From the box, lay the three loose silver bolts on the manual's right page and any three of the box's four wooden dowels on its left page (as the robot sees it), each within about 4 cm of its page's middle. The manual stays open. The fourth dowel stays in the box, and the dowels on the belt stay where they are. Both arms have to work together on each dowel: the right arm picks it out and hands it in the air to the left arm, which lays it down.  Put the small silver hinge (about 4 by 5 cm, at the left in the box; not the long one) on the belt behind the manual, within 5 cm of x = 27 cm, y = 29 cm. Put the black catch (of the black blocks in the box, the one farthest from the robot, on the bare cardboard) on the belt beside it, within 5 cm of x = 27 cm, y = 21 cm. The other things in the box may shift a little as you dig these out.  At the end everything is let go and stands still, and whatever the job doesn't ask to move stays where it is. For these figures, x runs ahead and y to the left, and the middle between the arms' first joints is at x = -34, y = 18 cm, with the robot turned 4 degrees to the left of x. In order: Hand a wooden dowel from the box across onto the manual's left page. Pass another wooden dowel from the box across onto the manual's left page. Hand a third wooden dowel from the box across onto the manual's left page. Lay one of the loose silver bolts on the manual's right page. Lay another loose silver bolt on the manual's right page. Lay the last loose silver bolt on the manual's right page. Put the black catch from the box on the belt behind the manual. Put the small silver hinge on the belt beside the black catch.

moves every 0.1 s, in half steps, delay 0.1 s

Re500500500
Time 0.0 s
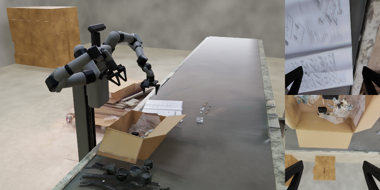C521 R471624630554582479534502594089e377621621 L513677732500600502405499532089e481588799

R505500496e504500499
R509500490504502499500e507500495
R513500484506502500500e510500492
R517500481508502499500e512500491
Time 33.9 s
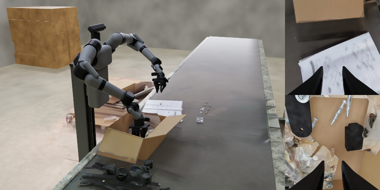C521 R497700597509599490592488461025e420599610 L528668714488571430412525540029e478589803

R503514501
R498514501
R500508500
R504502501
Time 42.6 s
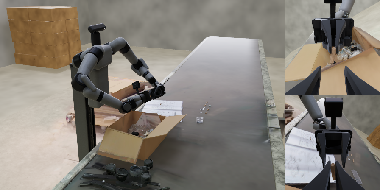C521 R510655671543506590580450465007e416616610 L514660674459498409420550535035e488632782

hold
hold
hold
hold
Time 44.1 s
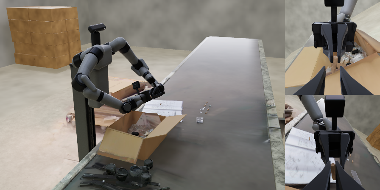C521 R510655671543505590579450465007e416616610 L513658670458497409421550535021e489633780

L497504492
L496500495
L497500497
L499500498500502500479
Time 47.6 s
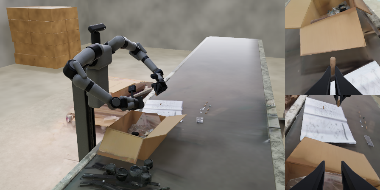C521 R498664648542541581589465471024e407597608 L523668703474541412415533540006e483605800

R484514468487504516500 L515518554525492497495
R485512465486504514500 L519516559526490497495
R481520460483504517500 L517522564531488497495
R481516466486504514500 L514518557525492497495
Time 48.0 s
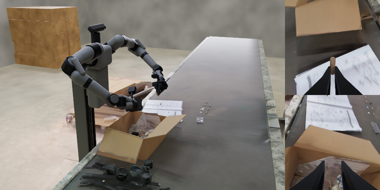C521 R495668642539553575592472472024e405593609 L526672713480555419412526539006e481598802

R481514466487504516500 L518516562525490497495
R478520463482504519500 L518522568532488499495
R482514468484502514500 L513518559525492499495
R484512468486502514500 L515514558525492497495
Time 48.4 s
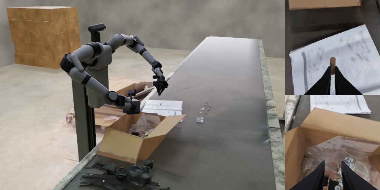C521 R492672636534566567594480472024e403589609 L529676724487569429409520537006e478592804

R478520463483504519500 L514522567532490499495
R482516468487504516500 L511518560525492499495
R482514468486504514500 L514514557525492499495
R480520463483504519500 L514522567532490499495
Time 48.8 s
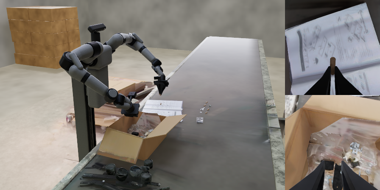C521 R488676630528575560595488471024e403587610 L532679734491580441407515534006e476588805

R483514470487504516500 L510516558525492499495
R484514468486504514500 L510516558525490499495
R477520461481504518500 L514522567532488499495
R480516469487504516500 L510518556523492500495
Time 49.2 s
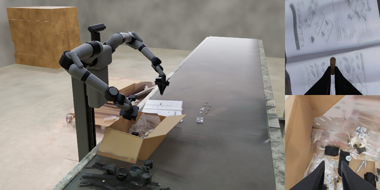C521 R485680623520584550595495470024e402586610 L535683745495590457405510530006e475587805

R483514470487502516500 L510522552525492499495
R479520461482504519500 L516536560534488500495
R487512471486504514500 L509528543523492500495
R489512476488502513500 L507536525520494501495
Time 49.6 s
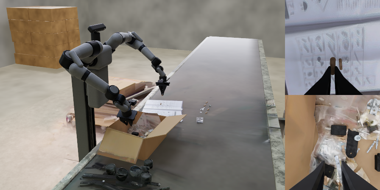C521 R480683615511591540594504467024e403585610 L538688756499597475403505524006e476587804

R482520468483504519500 L512552538530490500495
R487516475488502515500 L507544530524492502495
R486518473488502515500 L499548522522492503495
R482520462483504517500 L504556528526490501495
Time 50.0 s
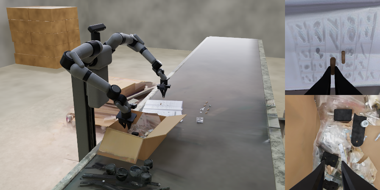C521 R477687611501595531593511465024e404586610 L541695761501600490402503520006e479591802

R486516469486504514500 L499548522520492501495
R489516476490504512500 L492538507508498504495
R486520473488504513500 L499528509
R483522472490504512500 L501528515
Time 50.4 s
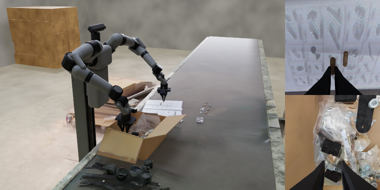C521 R474690605492597521591516461024e405588610 L541703763501600500401501516006e483597800

R490514484495502508500 L501518508
R494514489 L499514504
R493518492499502503500 L503512501
R491520488 L503514503
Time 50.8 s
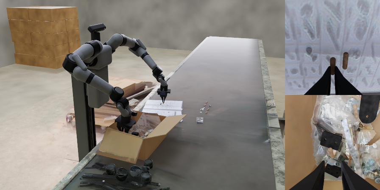C521 R472692602488598517590518460024e407589609 L541706765500600501401499515006e483599799

R495516491497502503500 L501514504
R495514493 L503512503
R496512495 L503510503
R493514492 L503510503
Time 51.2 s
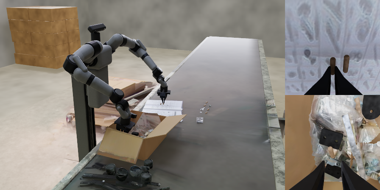C521 R471695601486598516589519459024e407591609 L541708765499600501401499515006e484600799

R494516489499502503500 L503510503
R498512494 L503508503
R502506499 L501506504
L501506504
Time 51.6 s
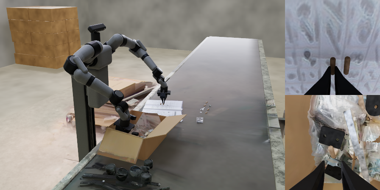C521 R470697600485598516589520458024e408592609 L541709765499600501401499515006e484601799

R501502496 L503506503501500497514
R501502496 L501506504502500499514
R501502497 L501506504502500499512
L497502503
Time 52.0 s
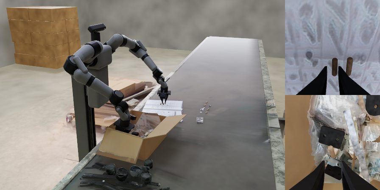C521 R470697600485598516588520458024e408592609 L541710765500600501401500516017e484601799

hold
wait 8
R498512501500500500494 L498488501
R495524504500500500494 L499476496498500501500
R495526504 L498462488494502500500
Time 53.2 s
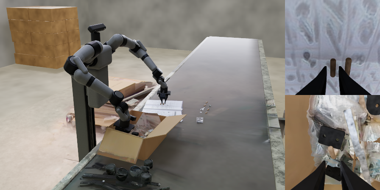C521 R470698600485598516588521458020e408593609 L541710764500600502401500516018e484600799

R497520503 L500450487491504499500
R498514501 L495444481485506499500
R498512501 L492442473481506501500
R499510503 L491442465479506501500
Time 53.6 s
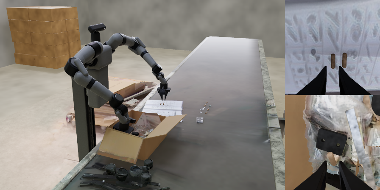C521 R469702600485598516588521458018e409595609 L540701761500600495402501519018e481595801

R498508501 L492440456478508499500
R500504500497498499482 L490442448478508499500
R500502500497498499482 L488444445478508499500
R496502501500500500494 L490448442478508497500
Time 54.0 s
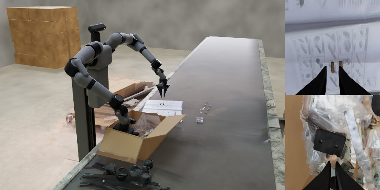C521 R469703600485598515589520458006e409595609 L537691753499598481403503524018e478589803

R498502501500500500494 L491450440476508498500
R499500503500500500494 L490454438476508498500
L491456441478508497500
L496468459486504497500
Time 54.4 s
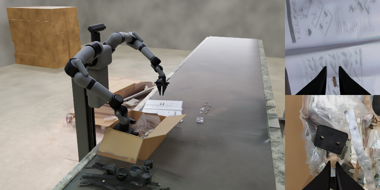C521 R469703600485598515589520458006e409595609 L534683741497594467404506528018e477586803

R502486499 L496468461486504497500
R504472499 L494462453482506498500
R510458498 L492458443480508497512
R508450493 L493458447482506496512
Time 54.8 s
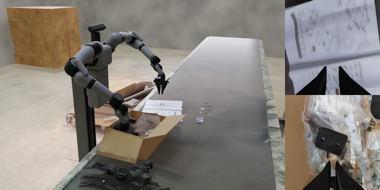C521 R470701601486598515589519459006e409594609 L532678733495591458406510532020e476586804

R504466492 L496472465487502498507
R502484495 L500484483493500498500
R502492499 L504490494
R500494500 L502492495
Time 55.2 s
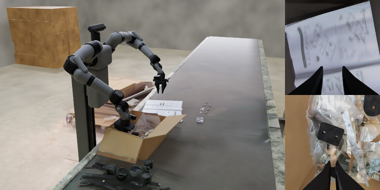C521 R471696600486598514589519459006e408592609 L531675728495588453406512533028e476585803

R500494500 L502492495
R500496500 L502492495
L501492496
R502496499 L501494497
L502496499
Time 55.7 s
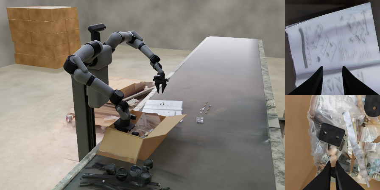C521 R471696600485598515589520459006e408591609 L532674728495588452406513532028e476585804

hold
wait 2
R507478508503500497494 L493490488495502498500
R512458517505498496494 L487482475490504497500
R524452532510496486494 L480476469489506498500
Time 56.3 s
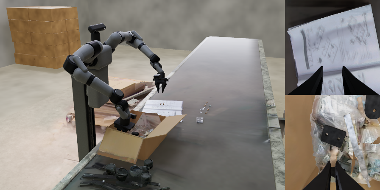C521 R471694601486598517589520459006e407590609 L531672726496587450407515533028e476584804

R533460543517494477494 L481478471489506498500
R534470553519494472494 L477474466486506497500
R532472552519496472494 L473470461483506495500
R533474554520494473495 L470468460483508495500
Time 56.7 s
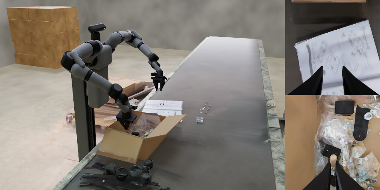C521 R477686611499596528592512464006e404586610 L527667719496581442409521535028e475583804

R530474553520494473495 L473468461483508495500
R531476557520494473495 L474470458483506495500
R531476557520496473495 L472470457483506495500
R531476557522496473495 L470468458483508495500
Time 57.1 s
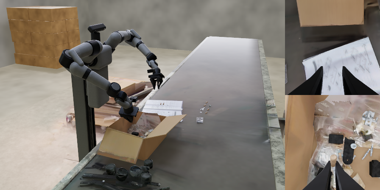C521 R484679622515589542595499468006e402584611 L522660710496574432412529536028e474582805

R530476559523494475495 L472468459483508495500
R528476558521496475495 L472468459483506495500
R530474559522496473495 L472468457483506495500
R531474561522494473495 L471468455483508495500
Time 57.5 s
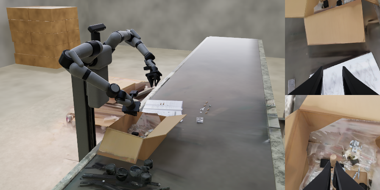C521 R490673633529578555595486471006e402585610 L517652702496565424415537536028e474582805

R530478559523494475495 L473472456483508495500
R534476564523494475495 L470472451482510496500
R535476566525494474495 L469474450482510496500
R534472564524496472495 L474484452485508495500e519508482
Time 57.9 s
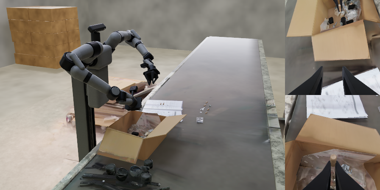C521 R495668644538564567592474472006e403588610 L513645693495555417418545535028e475583804

R535472562524496472495 L477494455490506497500e522508479
R533472560522494473495 L487496458494506496500
R535472562522494473495 L493494458495504493500
R521488535513498484495 L496508476
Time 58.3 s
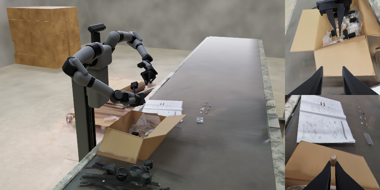C521 R502662656546544577588462470006e407595609 L508643684492548413420549535028e479585801

R517492530512498487495 L497512480500502500507
R520488531511498483495 L498516482500500500507
R521486535513498483495 L499516479502500499505
R511492526509498488495 L500516487e512500485
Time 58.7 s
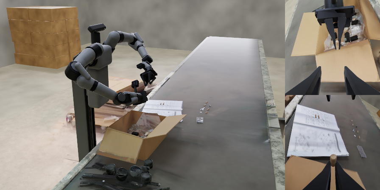C521 R506659663548532582584456468006e409600608 L507643680492547412421550534034e481588799

R512496515505498492495 L498516490e512496485
R511496513505498490495 L503508490
R512494517507498489495 L501500485
R508496516505500492495 L500508489
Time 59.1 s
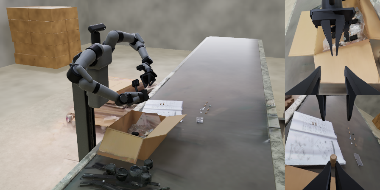C521 R508657667548525584582453467006e411604608 L507645678492548413421550535035e483588797

R509498512504500494495 L502510493
R508496510504500494495 L502512495
R508496510504500494495 L502512495
R507500508504500494495 L502512495
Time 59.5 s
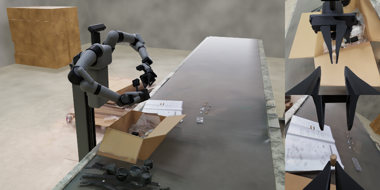C521 R509655669549521585581451466006e412606609 L507645677491548412421550535035e484589796

R507500508504500492495 L502510495
R505500507 L503510497
R501502504 L504510499
L504510499
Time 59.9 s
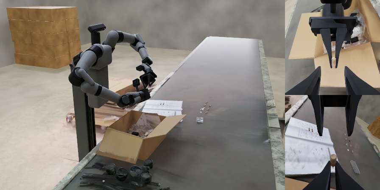C521 R510655671549518585579450465006e413608609 L507645676491548412421550535035e485589795

L502508499
L500506500
L500506500
hold
